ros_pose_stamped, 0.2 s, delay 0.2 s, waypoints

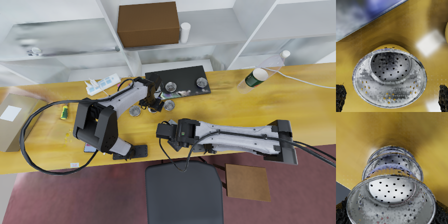R 44 -58 107, 0 -2 -100, 66 -75 1, 74. L 257 82 55, 0 0 -100, -42 -91 0, 94. Camera 0 0 700, 32 -1 -95, -9 -100 -2
right_pose: {position: {x: 0.0443, y: -0.0578, z: 0.1069}, orientation: {x: 0.937, y: 0.350, z: -0.005, w: 0.007}}
right_gripper: {position: 0.0739}
left_pose: {position: {x: 0.2566, y: 0.0823, z: 0.0550}, orientation: {x: 0.976, y: -0.217, z: -0.002, w: 0.000}}
left_gripper: {position: 0.0936}

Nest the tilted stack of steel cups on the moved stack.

right_pose: {position: {x: 0.0454, y: -0.0581, z: 0.1033}, orientation: {x: 0.933, y: 0.359, z: -0.009, w: 0.006}}
right_gripper: {position: 0.0677}
left_pose: {position: {x: 0.2599, y: 0.0840, z: 0.0499}, orientation: {x: 0.976, y: -0.218, z: -0.001, w: -0.002}}
left_gripper: {position: 0.0940}
